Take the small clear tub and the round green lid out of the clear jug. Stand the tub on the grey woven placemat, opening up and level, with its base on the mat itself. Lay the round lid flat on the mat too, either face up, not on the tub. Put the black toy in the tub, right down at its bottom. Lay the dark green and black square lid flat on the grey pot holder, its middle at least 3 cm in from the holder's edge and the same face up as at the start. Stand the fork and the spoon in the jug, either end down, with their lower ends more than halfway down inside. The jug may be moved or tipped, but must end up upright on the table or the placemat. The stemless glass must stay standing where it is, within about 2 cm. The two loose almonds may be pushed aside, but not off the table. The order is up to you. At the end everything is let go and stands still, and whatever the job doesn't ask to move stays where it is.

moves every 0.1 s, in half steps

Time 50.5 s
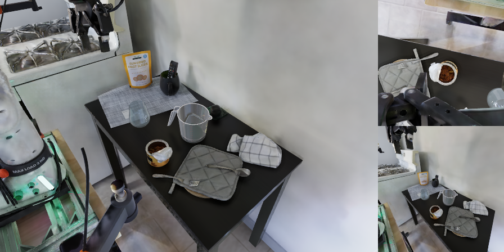C541 R439566394505596472423522560081e342510341

R519522508502510498460
R538544518504518498460
R538546518504520498460
R549558520504524500460
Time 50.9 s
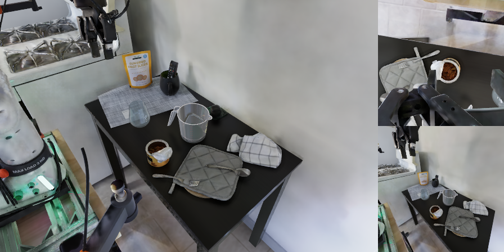C541 R443571396505596473427522565057e344508343

R555562526506528497466
R564570531508532497475
R547552525506524499484
R547556525506526499492
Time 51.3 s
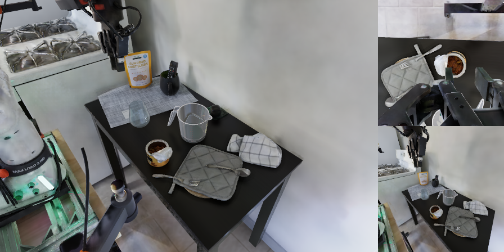C541 R450580399503596474436522573027e350504349

R552558528508528499500
R558566533508532497500
R545552525506526499500
R547556527506526499500
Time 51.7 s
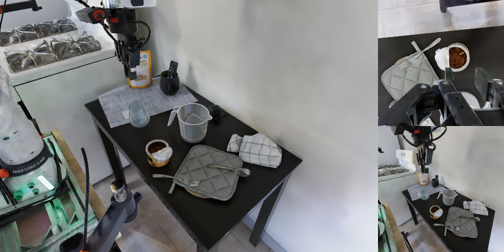C541 R457588402502597475446522581027e356500354

R554558530508528499500
R562564533510532497500
R549548526508526499500
R551552526506526499500
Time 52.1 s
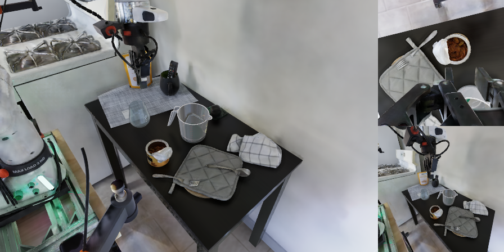C541 R463596404501597478455520587028e363498359

R558552531506530499500
R567560536508534497500
R573568538508536497500
R577572537508536497500
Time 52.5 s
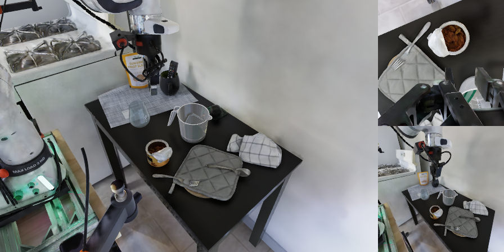C541 R471605408500598480470519594028e373497365

R577574537508536499500
R560552529506526499500
R562550531506526499500
R568548534506528497500
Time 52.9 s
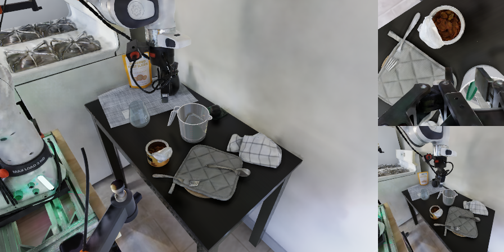C541 R479614412499598483483517597028e385497372

R575552537508532497500
R581558541508534497500
R581556539508534499500
R568546532506528499500
